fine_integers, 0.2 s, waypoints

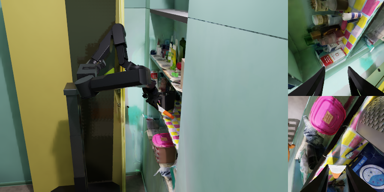R 459 -134 73, 45 6 -89, 74 54 40, 30. L 407 203 196, 69 44 -57, -56 -17 -81, 41. Camera 128 -1757 758, 13 93 -34, 99 -14 0
45892,-13375,7349,12967,24108,3761,2991,40668,20300,19593,-18541,12233,-4806,4054

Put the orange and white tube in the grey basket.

45920,-12959,10058,14184,23753,6091,0,40658,20275,19579,-18540,12233,-4816,4082
